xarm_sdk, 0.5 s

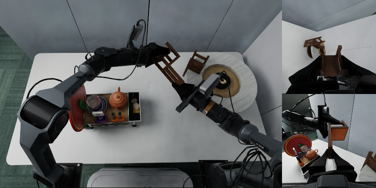R 307 -132 248, 70 71 -9, 71 -70 -8, 9. L 406 -79 297, 25 -94 -24, -18 -28 94, 60. Camera 2 12 837, 41 -2 -91, -1 -100 1
right.set_servo_cartesian([307.2, -132.1, 248.2, -138.2, -83.1, 3.7])
right.set_gripper_position(76)
left.set_servo_cartesian([406.4, -79.2, 297.1, 104.0, -13.8, 11.2])
left.set_gripper_position(510)

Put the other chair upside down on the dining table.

right.set_servo_cartesian([300.4, -140.9, 249.4, -138.3, -83.1, 3.9])
right.set_gripper_position(191)
left.set_servo_cartesian([396.0, -82.5, 293.4, 106.8, -15.5, 9.2])
left.set_gripper_position(158)
